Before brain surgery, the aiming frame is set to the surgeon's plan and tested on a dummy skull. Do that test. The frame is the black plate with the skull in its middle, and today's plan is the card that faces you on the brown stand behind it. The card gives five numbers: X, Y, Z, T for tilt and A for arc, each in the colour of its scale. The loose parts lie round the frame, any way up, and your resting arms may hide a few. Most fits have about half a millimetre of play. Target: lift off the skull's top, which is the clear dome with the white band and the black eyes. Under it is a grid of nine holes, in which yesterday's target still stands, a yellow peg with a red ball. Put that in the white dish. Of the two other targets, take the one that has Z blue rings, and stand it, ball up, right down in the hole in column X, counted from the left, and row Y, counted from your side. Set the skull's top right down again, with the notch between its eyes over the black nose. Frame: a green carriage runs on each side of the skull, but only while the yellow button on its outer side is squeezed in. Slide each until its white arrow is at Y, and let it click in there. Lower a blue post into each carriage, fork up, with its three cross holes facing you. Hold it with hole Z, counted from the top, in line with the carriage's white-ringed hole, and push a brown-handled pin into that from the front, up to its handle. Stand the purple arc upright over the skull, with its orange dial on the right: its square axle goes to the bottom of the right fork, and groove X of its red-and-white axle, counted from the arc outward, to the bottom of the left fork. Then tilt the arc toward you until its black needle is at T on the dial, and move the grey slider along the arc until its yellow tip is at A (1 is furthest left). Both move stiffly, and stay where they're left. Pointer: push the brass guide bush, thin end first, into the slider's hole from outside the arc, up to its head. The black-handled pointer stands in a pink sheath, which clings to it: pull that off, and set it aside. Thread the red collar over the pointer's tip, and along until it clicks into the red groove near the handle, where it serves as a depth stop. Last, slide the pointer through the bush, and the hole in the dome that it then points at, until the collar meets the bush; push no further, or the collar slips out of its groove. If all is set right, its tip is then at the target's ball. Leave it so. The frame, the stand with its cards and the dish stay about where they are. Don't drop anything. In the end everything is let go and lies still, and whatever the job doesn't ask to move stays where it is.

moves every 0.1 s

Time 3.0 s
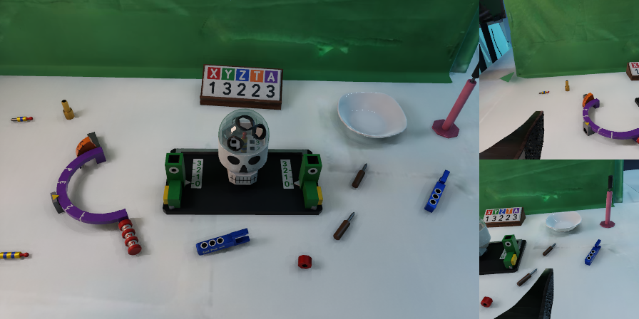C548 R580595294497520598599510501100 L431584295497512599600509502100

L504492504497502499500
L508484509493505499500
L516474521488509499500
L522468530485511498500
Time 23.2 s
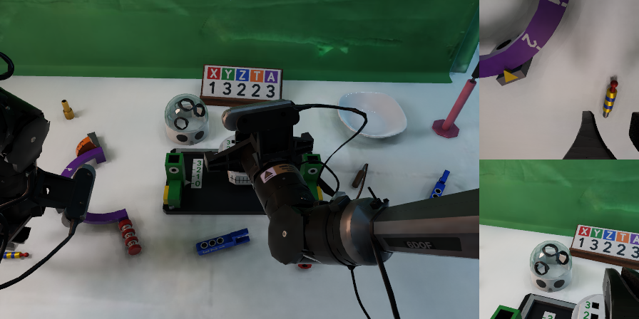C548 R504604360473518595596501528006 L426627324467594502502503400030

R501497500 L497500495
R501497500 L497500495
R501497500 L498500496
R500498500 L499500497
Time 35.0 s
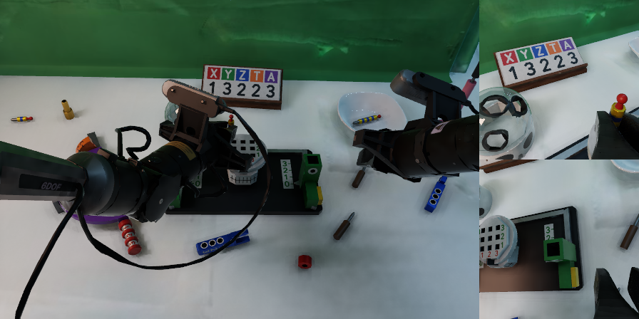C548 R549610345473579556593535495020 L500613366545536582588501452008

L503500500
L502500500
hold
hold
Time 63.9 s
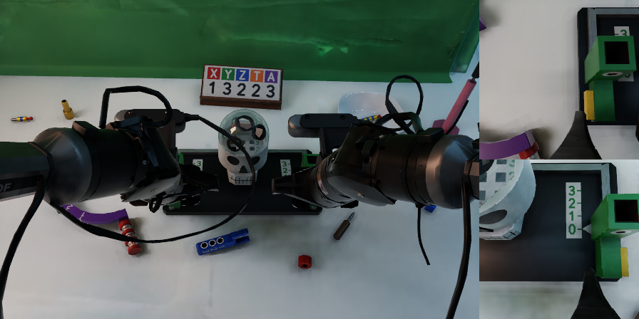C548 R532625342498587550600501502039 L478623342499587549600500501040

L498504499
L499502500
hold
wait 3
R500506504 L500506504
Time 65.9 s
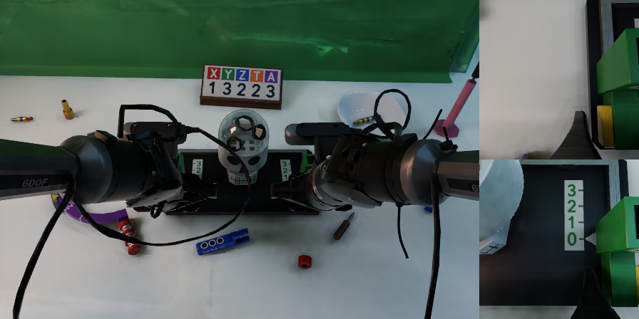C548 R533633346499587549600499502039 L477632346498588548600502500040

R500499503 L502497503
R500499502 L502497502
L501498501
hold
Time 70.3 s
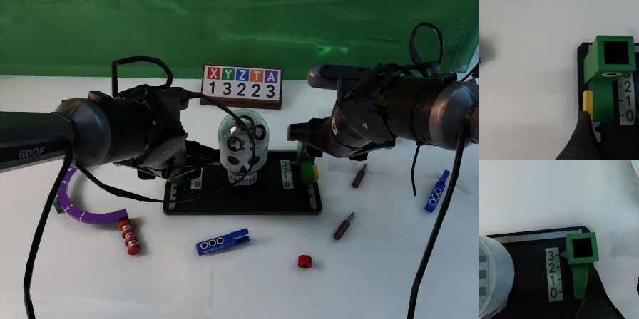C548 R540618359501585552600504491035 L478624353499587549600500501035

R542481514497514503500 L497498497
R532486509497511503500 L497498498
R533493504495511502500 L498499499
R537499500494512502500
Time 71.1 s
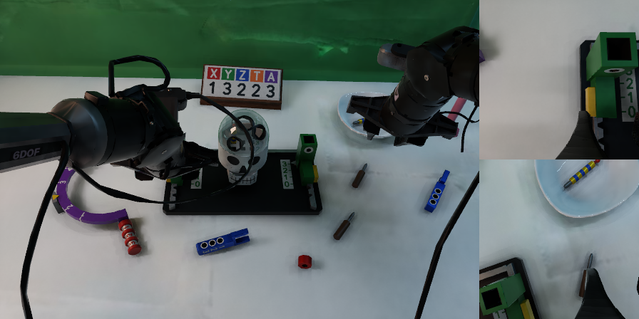C548 R562615362509590542594506467035 L478623353499587549600501501035

R538514489488512503500
R539518485487512503500
R537519483487512503500
R532518482487510503500
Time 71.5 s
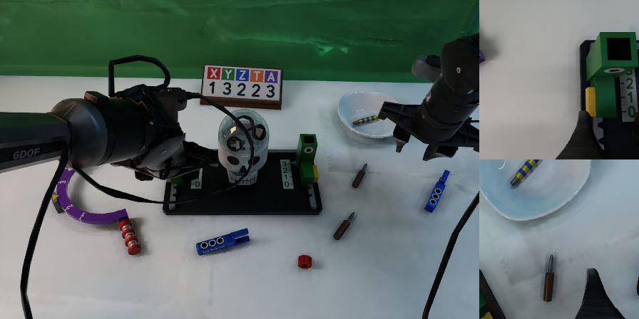C548 R574620358511595530589504455035 L478623353499587549600501501035

R523515485490507503500
R518513485491506503500
R515512486492506503500
R514513485491506503500
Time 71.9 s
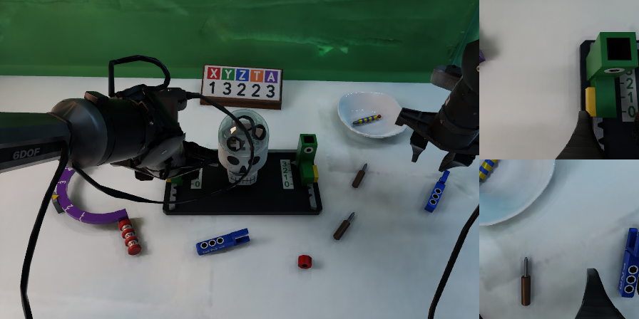C548 R580622355510597522586503450035 L478623353499587549600501501035

R513513485491505503500
R510512486492504502500
R509510488493504502500
R508509489494504502500
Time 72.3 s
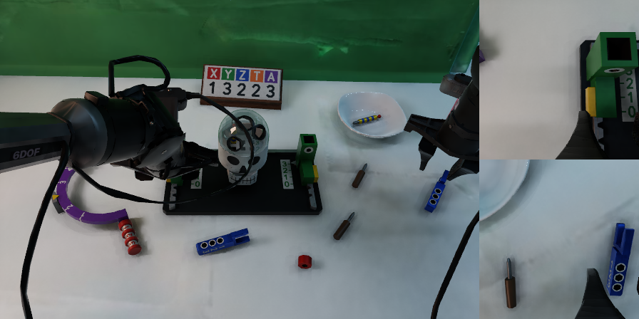C548 R583624353509598517585502447035 L478623353499587549600501501035

R508509488494504502500
R508509488494504502500
R506508489495503502500
R504507491495502501500
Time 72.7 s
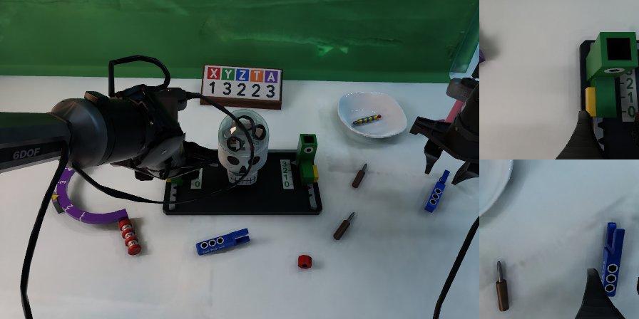C548 R584625352508599515583502445035 L478623353499587549600501501035

R503506492496502501500
R502505493496502501500
R502505494497502501500
R502505494497502501500
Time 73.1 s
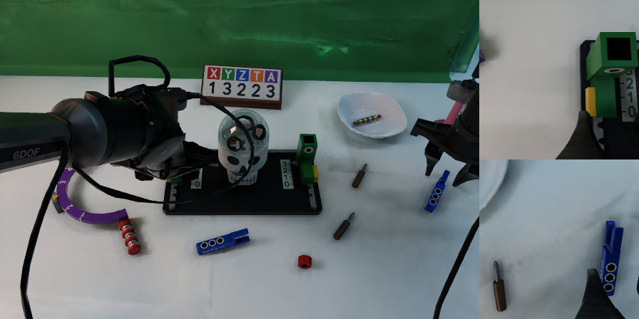C548 R585626351508599514583501444035 L478623353499587549600501501035

R502504495
R501503496
R500502497
hold
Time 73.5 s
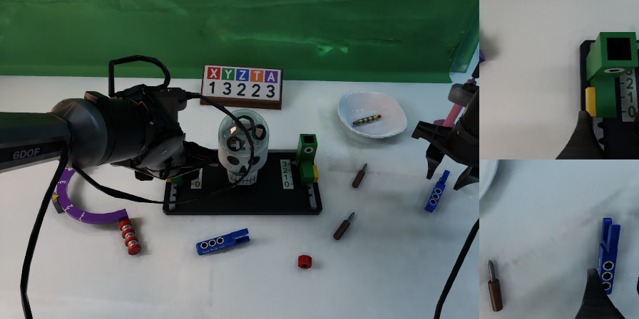C548 R585626350507599512583501444035 L478623353499587549600501501035

hold
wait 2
R500509501
R501518502
R501524503
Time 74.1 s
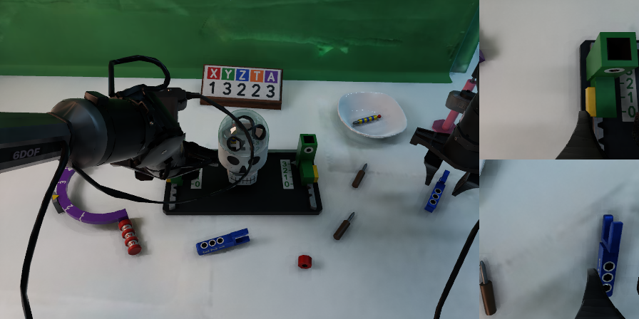C548 R585630349507599510583500444035 L478623353499587549600501501035

R502523506
R502517506
R502512506
R501506505
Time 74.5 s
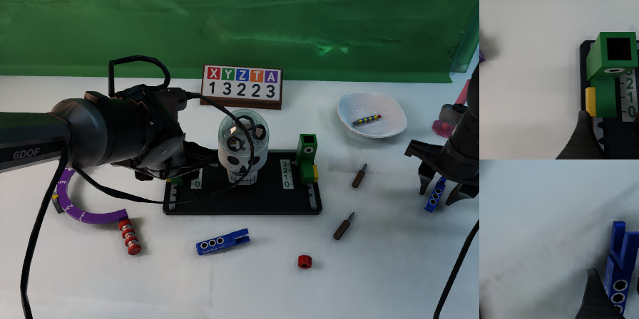C548 R585636349507599509583500444035 L478623353499587549600501501035

R501502505
R501500504
R501499504
R500499504
R500499504
R500499503501499499470
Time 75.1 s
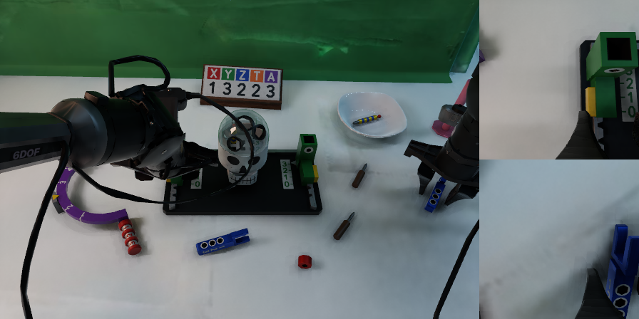C548 R585636350507599510583500444028 L478623353499587549600501501035

R500500502501499499470
R500499502500500500485
R500499501500500500493
R500499501500500499493
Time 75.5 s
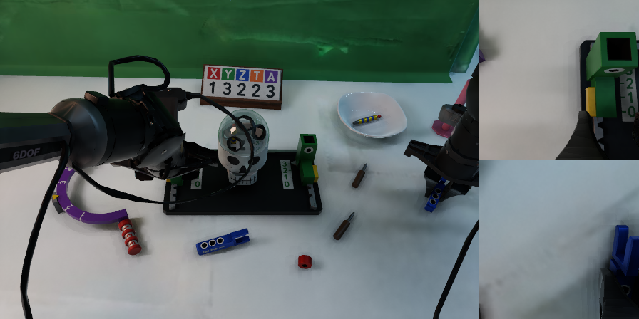C548 R585637350507599511582500443014 L478623353499587549600501501035

R500499501500500500493
R500494501
R500489501
R500482500
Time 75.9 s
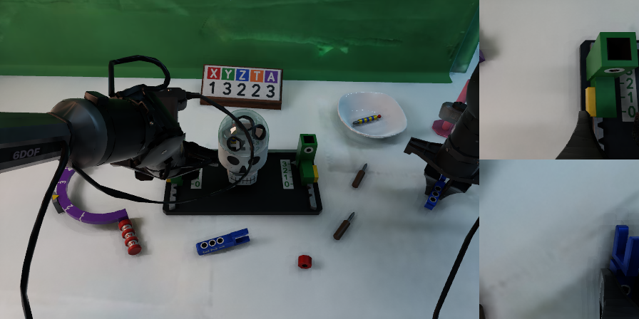C548 R585636351507599511582501443014 L478623353499587549600501501035

R500476499
R500479499
R499485500
R499491500
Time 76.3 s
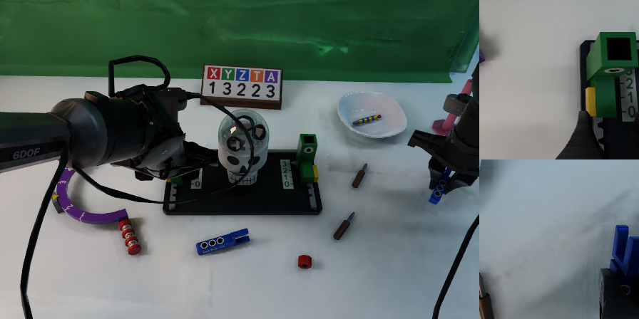C548 R586632350507599510582500443014 L478623353499587549600501501035

R500493500
R500493500
R499494500
R499495501
R500496500
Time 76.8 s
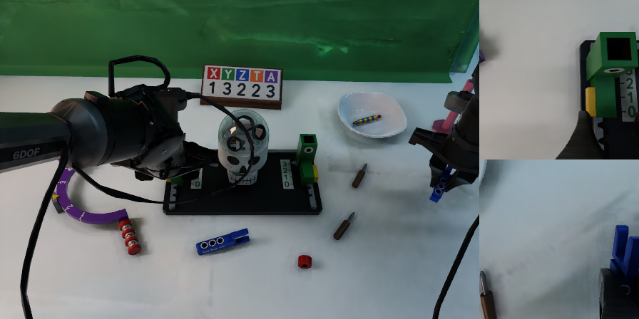C548 R586631351507599511582500443014 L478623353499587549600501501035

R500498500
hold
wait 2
R497495507505496500490 L500493506502498498500
R494490513510492500490 L499486512503496497500
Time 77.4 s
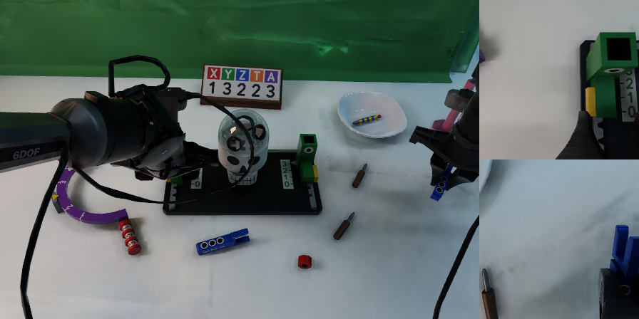C548 R585629351507599513584501445014 L478623353499587549600500501035

R492487517513489500490 L500473519506493494491
R490487518514488500490 L500463523508491492491
R489490515512489500490 L500463522508490492495
R488490513512489500490 L501460518507490492500
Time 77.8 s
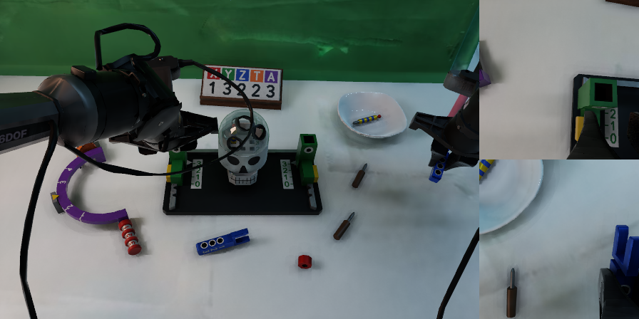C548 R584624357505596528589508456014 L478613360501583556599493509026

R488490513512489499490 L502458514507490491500
R487489513513489499490 L502455513507490491500
R490493509509493500490 L501468509505492493500
R490493508509493500490 L504468503505493493500
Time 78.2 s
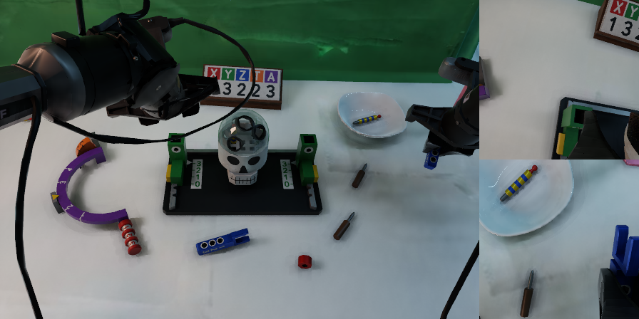C548 R582620361502592540593512466014 L479601363502579562597484517026

R488492508510492499490 L507464499504493491500
R487489509513490498490 L509456498505493490500
R489492507510493499490 L510466497504496492500
R488492507510493499490 L514469491503496491500
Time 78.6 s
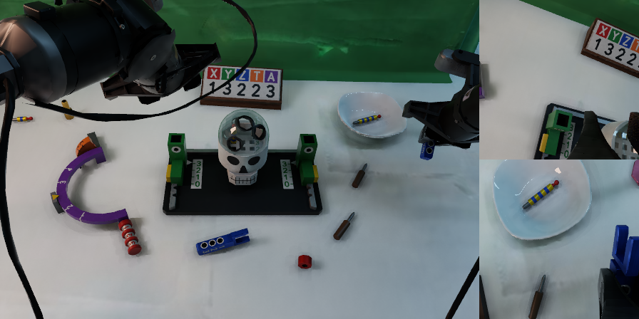C548 R579617364500587550596514475014 L480589363505575566594475522026

R487491506511493499490 L517469485502496490500
R486489506513491498490 L520463481502496489500
R488491505510493499490 L515471486502497491500
R488491504511493498490 L517475483500498491500
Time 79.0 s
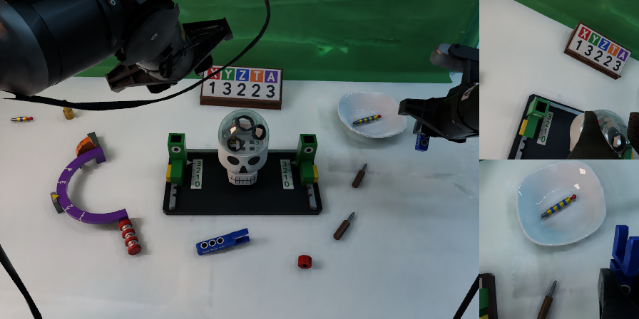C548 R576613366497581559598515485014 L485580358509573567590465525026

R486491503512493498490 L521478478499498490500
R484489502514492498490 L526475472498498489500
R487491502510494498490 L520480480499498491500
R487491501511494498490 L522484479497498491500
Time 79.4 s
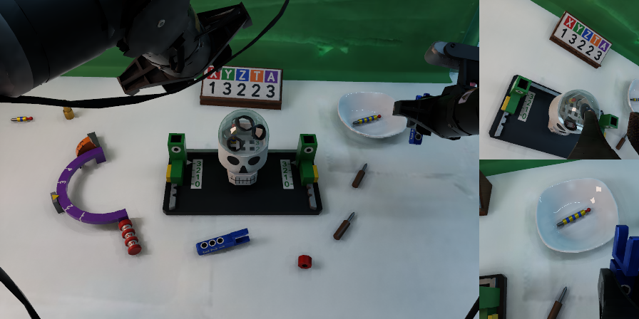C548 R573610367495574567599514493014 L491574351515573566587458527026

R485491499512494498490 L525487475496499490500
R483490497514493497490 L531487469494499488500
R487492498511495498490 L523489477496499491500
R487492496511495497490 L525492478495498491500
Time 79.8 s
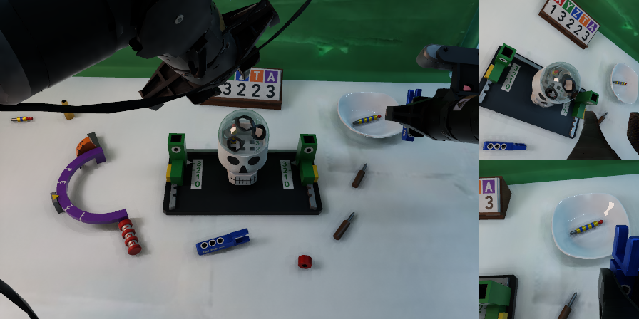C548 R568607366492565576599511501014 L499571342522575562581451531026

R485492494512494497490 L529495477493497490500
R482491492514493496490 L536496473491497488500
R485493494511494497490 L528499480493498491500
R481491489513492496490 L516503490495499496500
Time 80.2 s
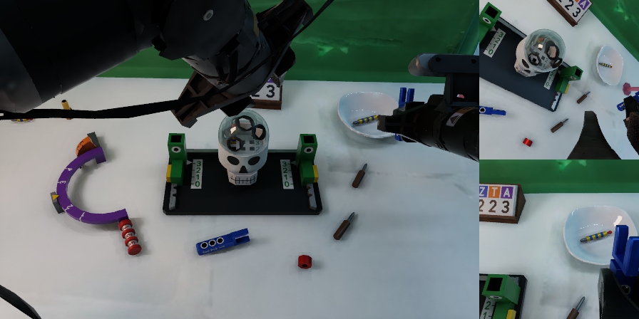C548 R565605364490557581599507508014 L507569335528576558575444536026

R475490483517491495490 L507505497
R470488478520489492490 L505504500
R466487476521488490490 L505504500
R465485477521488489490 L505503500
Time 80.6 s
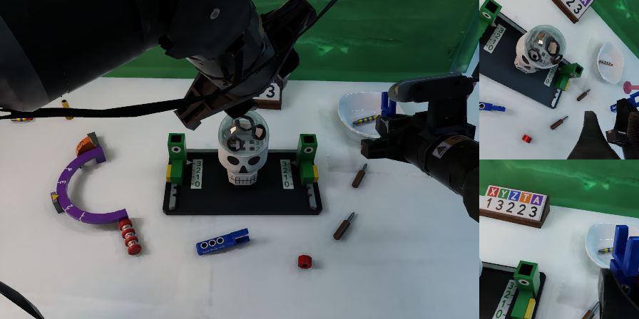C548 R555602357483541590597494521014 L508569335528577557574445537026

R465484477520488489490 L504503500
R463482478519489489490 L502502500
R463481480519489489490
R474486486514492492490
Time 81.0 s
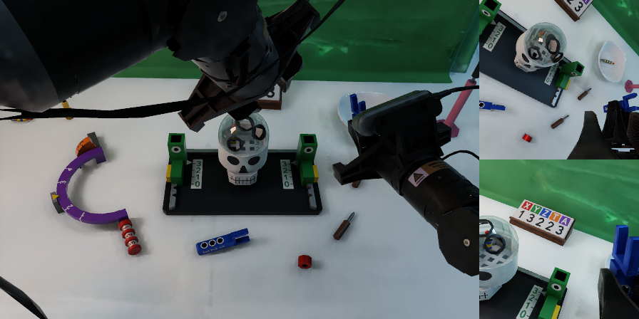C548 R542596351474526593592477532014 L509570335528578556575445538026

R474487488513492492490
R470486487513492491490
R473489488511493492490
R471489489511493492490
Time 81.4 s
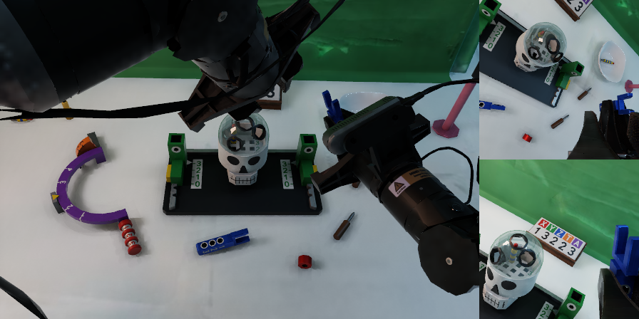C548 R533591348467516593586464537014 L509570335528578556575445538026

R470488490511492492490
R469487491512492493490
R471486492511493494490
R476488493510495496490
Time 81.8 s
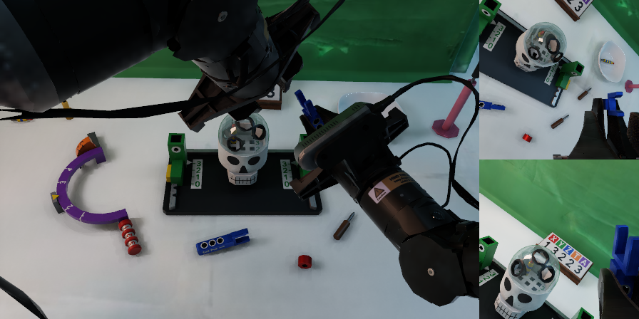C548 R524587345460510591579453539014 L509570335528578556575445538026

R480490495508496497490
R484492496507497498490
R486493497505498498490
R488494497505498499490
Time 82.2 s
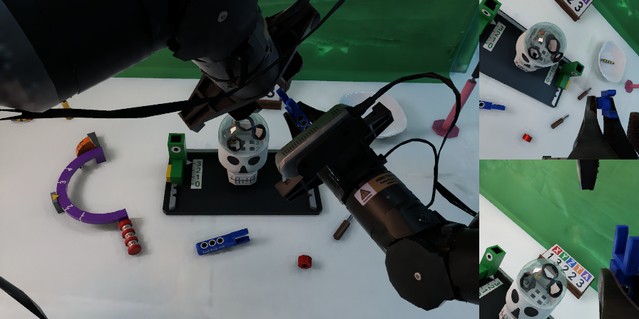C548 R520585344457506590576448540014 L509570335528578556575445538026

R489495498504498499490
R490495498504498499490
R490495498504498499490
R491496498504498499490
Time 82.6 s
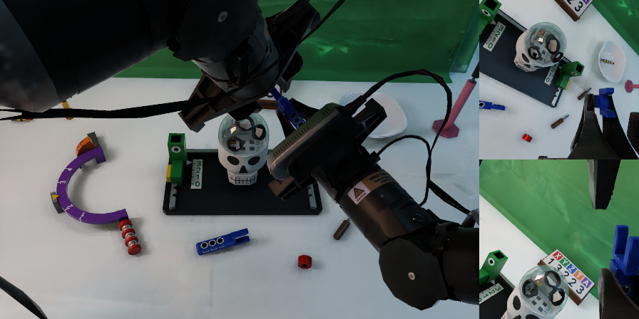C548 R517583344456505590574446539014 L509570335528578556575445538026

R493498498503499500490
R495498499
R496499499
R497499499
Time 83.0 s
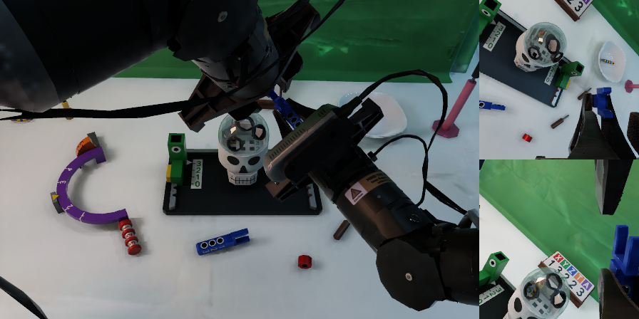C548 R516583343455504589573445539014 L509570335528578556575445538026

R497499499
R497499499
R498499500
hold
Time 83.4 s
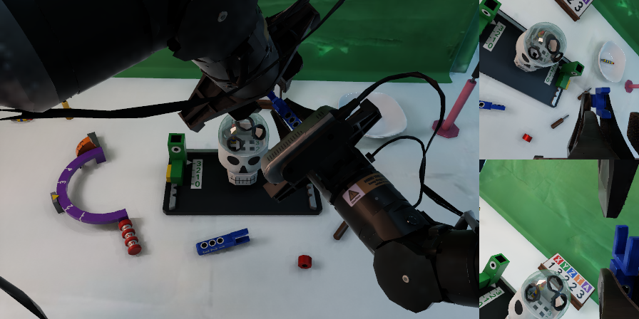C548 R516583343455503589574445539014 L509570335528578556575445538026

hold
hold
L502506505
L504511509
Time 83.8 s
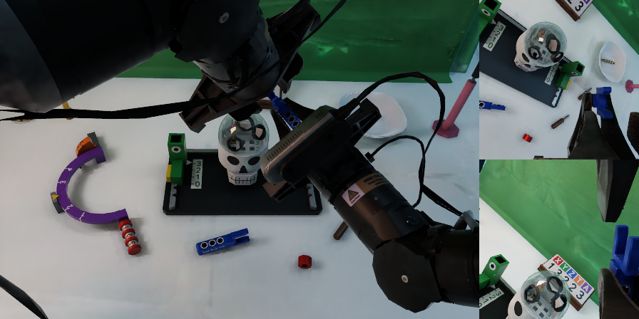C548 R515583343455502589574445539014 L509571335528578556575446538026

L505513511501499500500
L503512511
L502510510
L500509510
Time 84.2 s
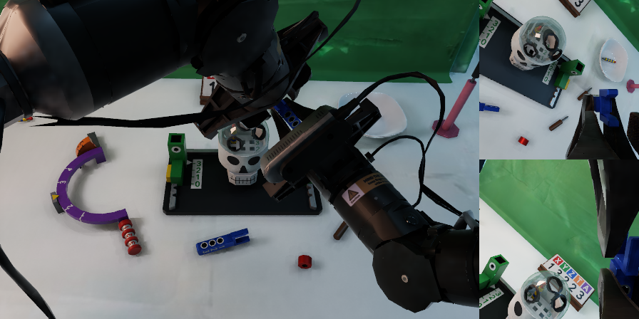C548 R515583343455502589574445539014 L512575337529578556574445538026

L499508509
L498506508
L498506508
L499507509
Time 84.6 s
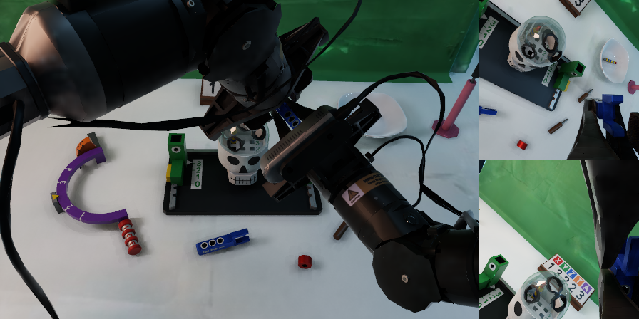C548 R515583343455502589574445539014 L513577338529578556574445538026

L498505508
L497503506
L496501504
L497500504
L497501504
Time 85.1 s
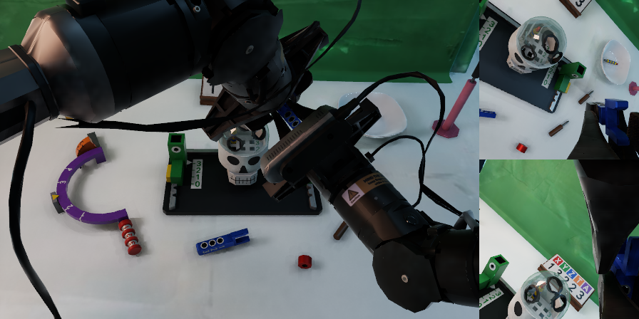C548 R515583343455502589574445539014 L513578339529578556574445538026

L497500503
L498501502
L499500501500500500473
L499500500500500500473
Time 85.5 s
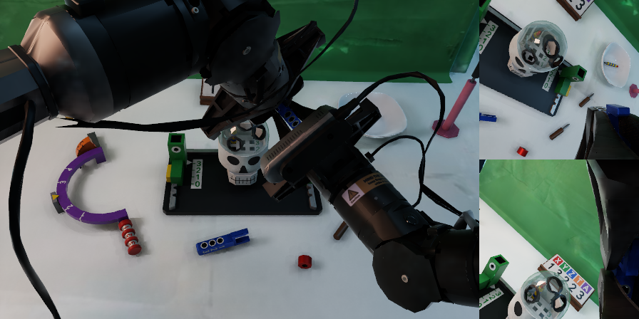C548 R515583343455502589574445539014 L512578340528577557575445538009

L500500500500500500489
L500500500500500500493
L500500500500500500493
L500500500500500500493
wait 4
R500500500500500500514
R500500500500500500511
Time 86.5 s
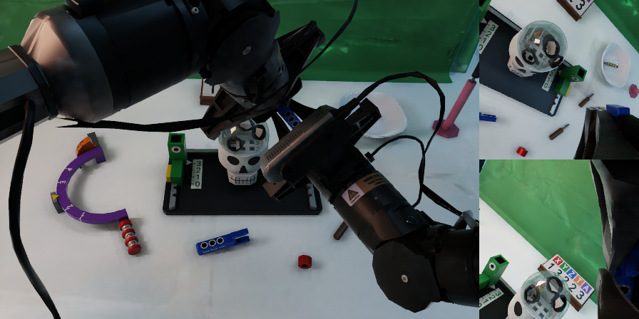C548 R515583343455502589574445539020 L512578340528577557574445538007

R500500500500500500507
hold
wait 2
R504500491
R509500483
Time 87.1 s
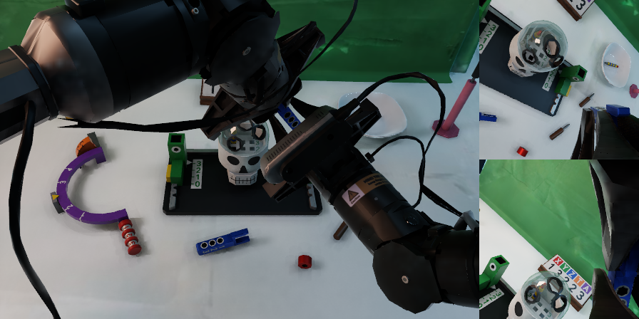C548 R516583342455502589574445539024 L512578340528577557574445538008

R513501475
R516502472
R515507481496503502500
R513512490493506505500
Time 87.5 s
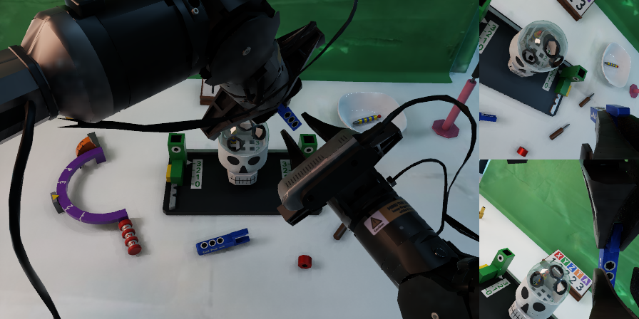C548 R519583335456503590575446539024 L512578340528577557574445538008

R512519500490510508518
R513523505488512510518
R513529507486514511509
R512530507486514512500
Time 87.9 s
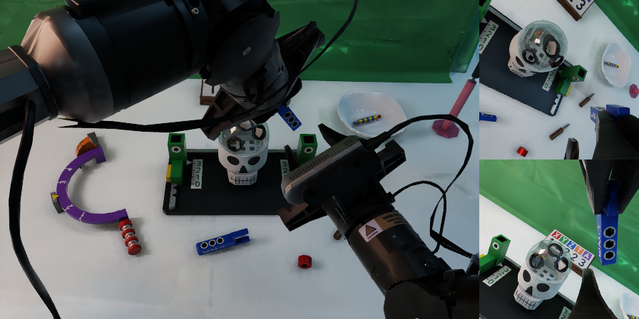C548 R523591337468511594585459533041 L512578340528577557574445538008

R512529506487515513500
R512528504487515513500
R513529502488516512500
R513530500488516511500
